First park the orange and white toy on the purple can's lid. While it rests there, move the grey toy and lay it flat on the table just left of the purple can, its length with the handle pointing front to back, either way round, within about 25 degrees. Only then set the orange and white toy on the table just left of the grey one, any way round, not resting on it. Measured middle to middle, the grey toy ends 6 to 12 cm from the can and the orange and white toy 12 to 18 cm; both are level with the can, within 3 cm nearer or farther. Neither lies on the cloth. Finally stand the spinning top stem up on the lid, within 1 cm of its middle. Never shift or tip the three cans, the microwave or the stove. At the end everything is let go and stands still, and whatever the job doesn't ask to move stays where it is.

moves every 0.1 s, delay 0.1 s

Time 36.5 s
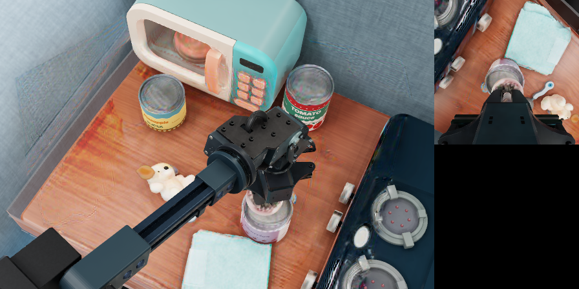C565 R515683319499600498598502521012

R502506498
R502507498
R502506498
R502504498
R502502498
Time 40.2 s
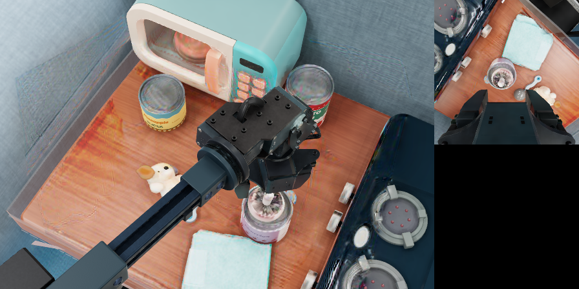C565 R514668316498600499598502520049

hold
hold
hold
hold
hold
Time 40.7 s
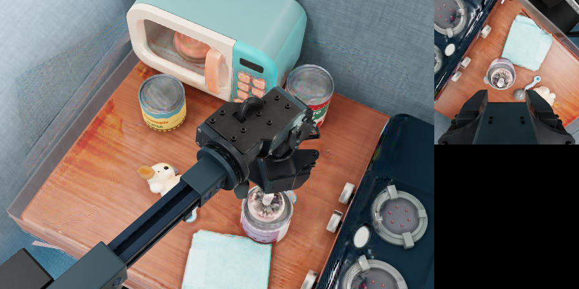C565 R514667316498600498598502520049

hold
hold
hold
hold
hold
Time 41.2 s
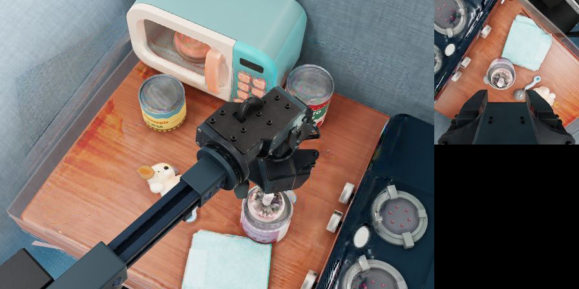C565 R514667316498600498598502520049

hold
hold
hold
hold
hold
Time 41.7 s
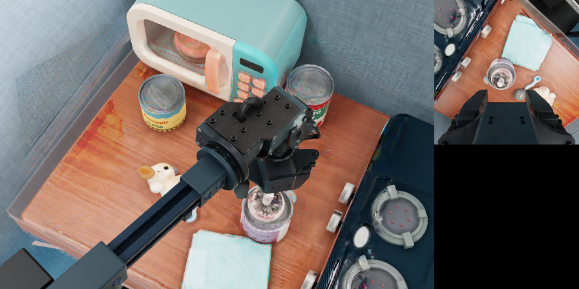C565 R514667316498600499598502520049

done
